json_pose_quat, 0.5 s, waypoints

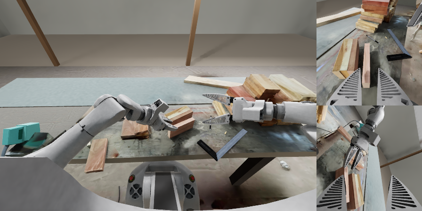R 212 -190 258, 42 84 -33, 56 5 83, 119. L 229 -53 116, 32 -64 -70, -89 -46 2, 45. Base. Camera -224 25 668, 75 0 -67, 0 -100 0
{"right": {"position": [0.212, -0.190, 0.258], "rotation": [0.008, -0.378, -0.724, -0.577], "gripper": 0.119}, "left": {"position": [0.229, -0.053, 0.116], "rotation": [0.208, 0.790, -0.475, 0.327], "gripper": 0.045}, "base": [0.000, 0.000, 0.000]}

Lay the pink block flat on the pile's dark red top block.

{"left": {"position": [0.232, -0.056, 0.115], "rotation": [0.202, 0.791, -0.473, 0.331], "gripper": 0.046}}
